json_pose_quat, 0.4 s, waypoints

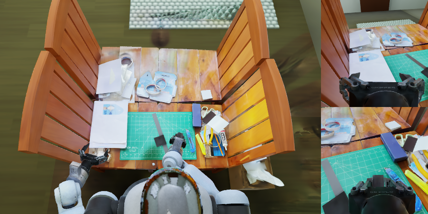R 391 -101 40, 63 -21 -75, -32 -95 0, 30. L 296 331 199, 78 -21 -59, -26 -97 0, 102. Camera 40 24 1360, 37 -1 -93, -1 -100 0
{"right": {"position": [0.391, -0.101, 0.040], "rotation": [0.058, 0.923, -0.151, 0.350], "gripper": 0.030}, "left": {"position": [0.296, 0.331, 0.199], "rotation": [0.062, 0.884, -0.117, 0.448], "gripper": 0.102}}

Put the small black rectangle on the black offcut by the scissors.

{"right": {"position": [0.437, -0.168, 0.056], "rotation": [0.083, 0.908, -0.216, 0.350], "gripper": 0.027}, "left": {"position": [0.320, 0.264, 0.171], "rotation": [0.069, 0.883, -0.115, 0.450], "gripper": 0.086}}
